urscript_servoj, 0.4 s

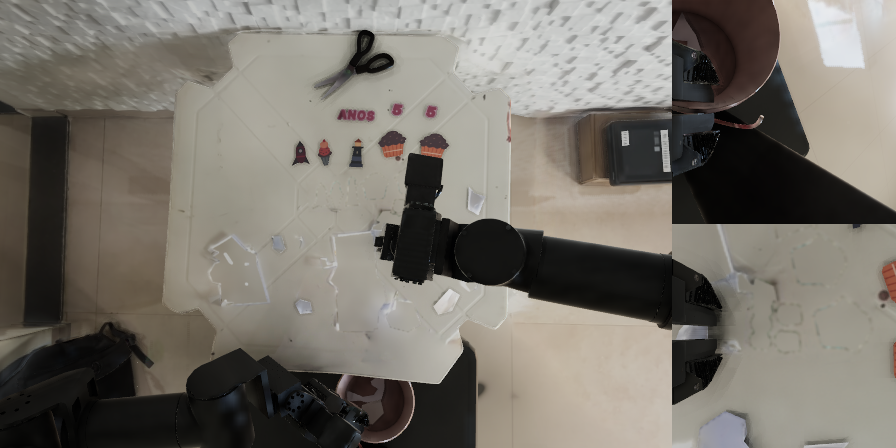R joints -80 -39 104 -115 -158 1 -73, 338 -71 15, 1 0 -100, -15 -99 0, 12. L joints -19 52 -82 -138 -8 40 -55, 2 6 -35, -50 -49 -72, -81 54 20, 10. Camera 315 -4 895, 7 6 -100, 2 -100 -5
servoj([-1.3918, -0.6869, 1.8110, -1.9991, -2.7570, 0.0169, -1.2784]) # right
rq_move(218) # right
servoj([-0.3233, 0.9124, -1.4282, -2.4146, -0.1387, 0.6906, -0.9635]) # left
rq_move(223) # left

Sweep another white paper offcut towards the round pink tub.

servoj([-1.3617, -0.7083, 1.8243, -2.1228, -2.7208, -0.1064, -1.3060]) # right
rq_move(255) # left
